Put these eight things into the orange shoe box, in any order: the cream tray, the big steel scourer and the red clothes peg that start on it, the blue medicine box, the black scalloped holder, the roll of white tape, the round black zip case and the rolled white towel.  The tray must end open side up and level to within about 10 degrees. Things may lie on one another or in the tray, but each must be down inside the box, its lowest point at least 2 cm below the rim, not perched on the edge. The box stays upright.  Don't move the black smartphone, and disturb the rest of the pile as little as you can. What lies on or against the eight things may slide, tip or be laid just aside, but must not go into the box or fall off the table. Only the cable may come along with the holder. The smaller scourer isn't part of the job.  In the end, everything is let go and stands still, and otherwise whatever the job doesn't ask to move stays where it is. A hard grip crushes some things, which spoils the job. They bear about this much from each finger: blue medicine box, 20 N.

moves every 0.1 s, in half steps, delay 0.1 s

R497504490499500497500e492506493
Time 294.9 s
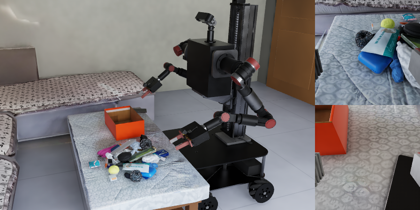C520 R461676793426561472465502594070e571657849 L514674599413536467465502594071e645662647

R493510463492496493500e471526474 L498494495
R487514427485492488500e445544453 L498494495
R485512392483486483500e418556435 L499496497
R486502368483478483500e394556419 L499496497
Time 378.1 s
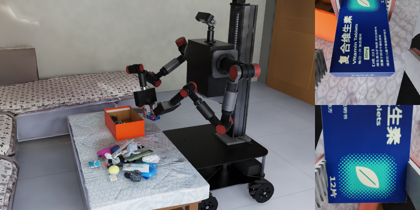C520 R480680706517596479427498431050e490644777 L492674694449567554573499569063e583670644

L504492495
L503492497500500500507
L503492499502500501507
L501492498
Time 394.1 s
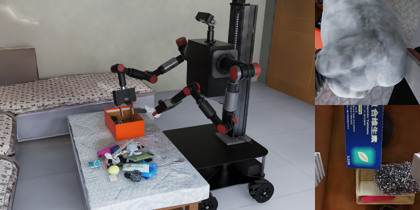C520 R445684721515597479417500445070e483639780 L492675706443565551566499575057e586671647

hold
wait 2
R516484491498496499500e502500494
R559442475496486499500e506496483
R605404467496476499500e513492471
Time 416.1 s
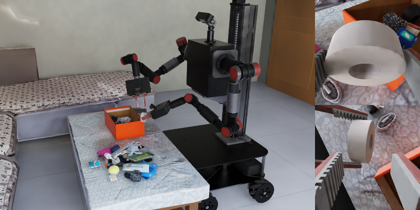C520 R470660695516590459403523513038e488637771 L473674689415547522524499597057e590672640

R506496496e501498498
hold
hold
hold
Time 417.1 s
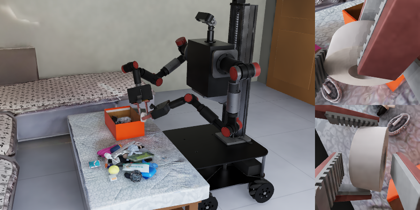C520 R474671690520588458405528514037e492641771 L473674689415547522524499597057e590672640

hold
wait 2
R500500500500500500494
R500500500500500500494
R500500500500500500488
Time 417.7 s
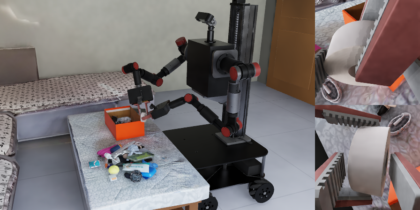C520 R474671690520588458405528514034e492641771 L473674689415547522524499597057e590672640

R500500500500500500488
R500500500500500500488
R500500500500500500488
R500500500500500500494
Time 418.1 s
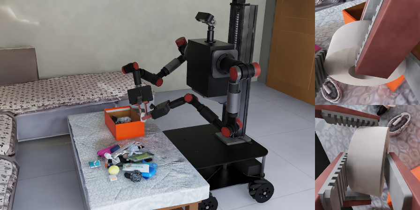C520 R474671690519589458405528514027e492641771 L473674689415547522524499597057e590672640

R500502500500500500494
R500500500500500500494
R500500500500500500504
hold
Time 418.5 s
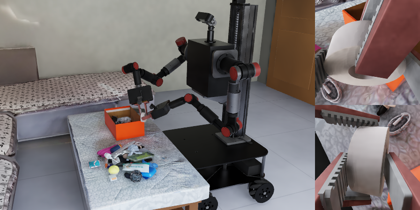C520 R474671690519589458405528514027e492641771 L473674689415547522524499597057e590672640

hold
L500500500500500500514
L500500500500500500512
L500500500500500500506
hold
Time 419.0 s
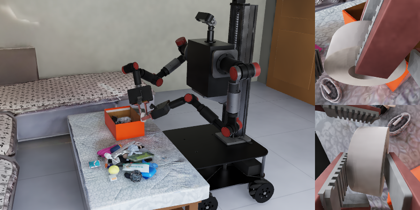C520 R474671690519589458405527514027e492641771 L473674689415547522524499597069e590672640

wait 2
L507496498
L512492496
L512492496e525504531
L512494496e530504544
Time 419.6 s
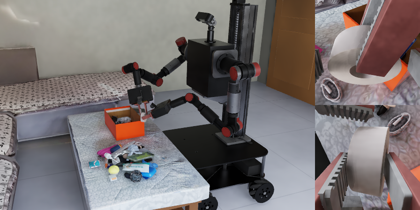C520 R474671690519589458405527514027e492641771 L475672689415547522525500597069e591672640

L511496498
L516492497
L521486495e524500528
L524484494e528500539
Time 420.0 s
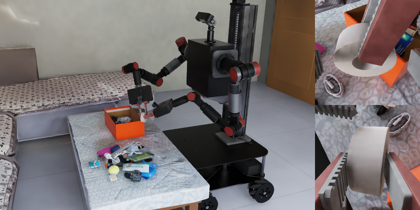C520 R474671690519589458405527514027e492641771 L478670688415547522525500597069e596673645

L523484496
L514492497
L504498500
Le506498517
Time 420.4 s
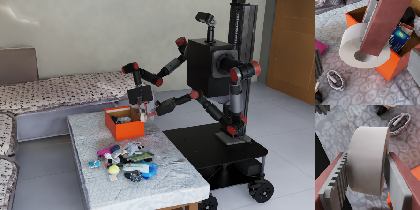C520 R474671690519589458405527514027e492641771 L481668687414547522525499597069e600673650

Le506498517
hold
hold
hold
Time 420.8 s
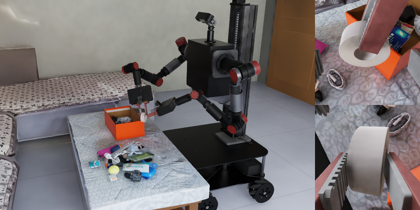C520 R474671690519589458405527514027e492641771 L482668687415547522525500597069e601673651

R477500504500504504500e497498501
R419500516498510516500e490498509
R357500538498516529500e485498518
R327500561500520534500e481498521
R341500570503518531500e483498521
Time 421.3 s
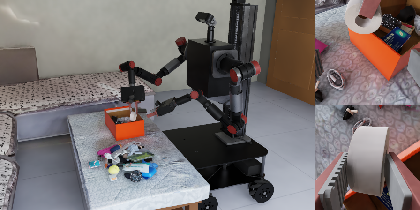C520 R453671695503590456403513521027e490641773 L482668687415547522525500597069e601673651

R396500555505512521500e488500515
R458500525501506509500e495500507
R492500503
hold
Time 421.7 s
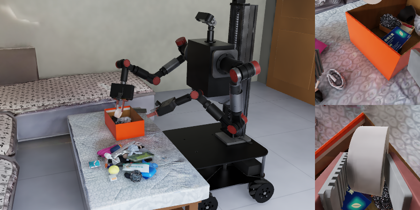C520 R435671704487590458404500529027e488641776 L482668687415547522525500597069e601673651

hold
hold
R498528499e503510508
R497592497e511532528
R500642500e518548543
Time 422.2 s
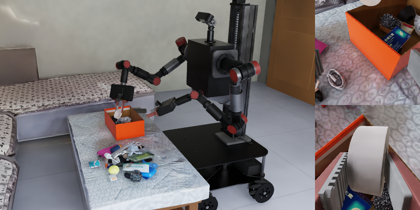C520 R434675703487589457404500529027e489642777 L482668687415547522525500597069e601673651

R504624506e516540538
R504556506e508518518
R501512503
hold
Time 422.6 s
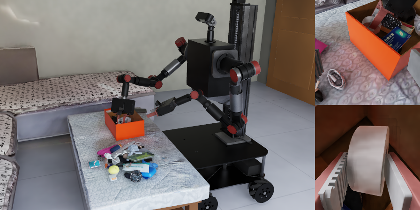C520 R435695704488590458404500528027e492649783 L482668687415547522525500597069e601673651

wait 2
R503510499498500495500
R504522500496500488500
R504524501496500488500
R500520500
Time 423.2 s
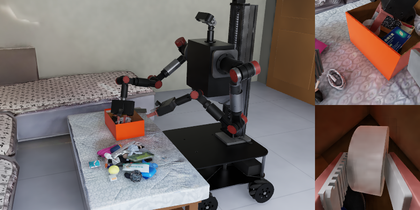C520 R436698703493589456404506528027e491649783 L482668687415547522525500597069e601673651

R500520500
R500512500500500500514
R500504500500500500507
hold
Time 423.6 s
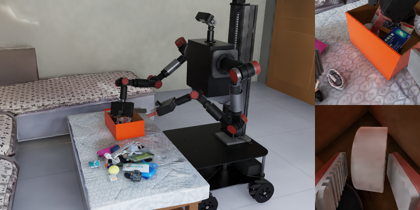C520 R435700703493589455404507528034e491649783 L482668687415547522525500597069e601673651

hold
hold
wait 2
R500488504
R501478509
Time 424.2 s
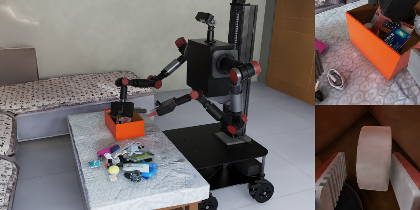C520 R435700703493589455404507528034e491649783 L482668687415547522525500597069e601673651

R502474511
R502486507
R501484503
R499476502
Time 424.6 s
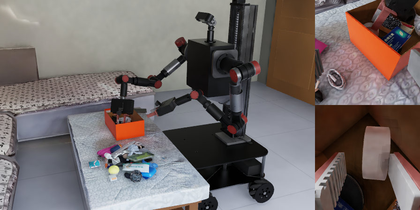C520 R436696705493589455404507528034e491649784 L482668687415547522525500597069e601673651

R499472502
R499470502
R499470502
R500484500
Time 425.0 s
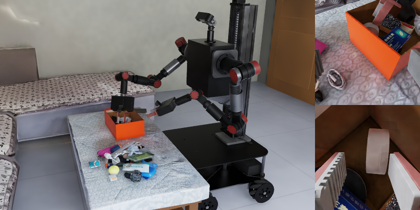C520 R436691706494589455404507528034e490648784 L482668687415547522525500597069e601673651

R500484500
R500476500
R500470500e501492487
R500470500e501492487
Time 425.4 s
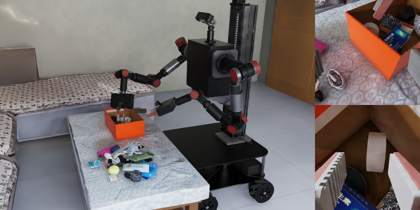C520 R436687706494589455404507528034e488646783 L482668687415547522525500597069e601673651

R501472498
R500480500
R500492500
hold
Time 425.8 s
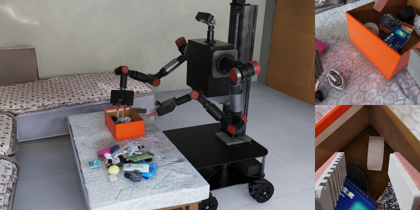C520 R436682706494589455404507528034e488645782 L482668687415547522525500597069e601673651

hold
hold
hold
hold
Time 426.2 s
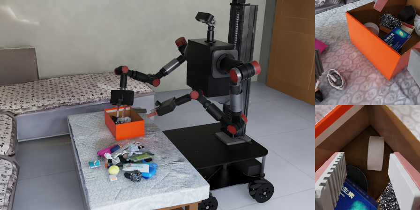C520 R436682706494589455404507528034e488645782 L482668687415547522525500597069e601673651

hold
hold
hold
hold
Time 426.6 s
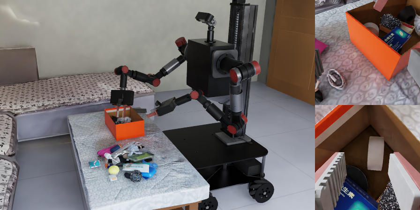C520 R436682706494589455404507528034e488645782 L482668687415547522525500597069e601673651

hold
hold
hold
hold
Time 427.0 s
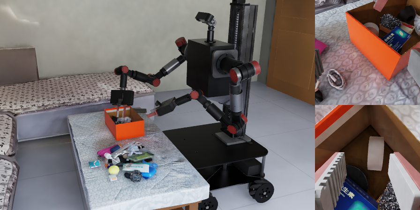C520 R436682706494589455404507528034e488645782 L482668687415547522525500597069e601673651

done
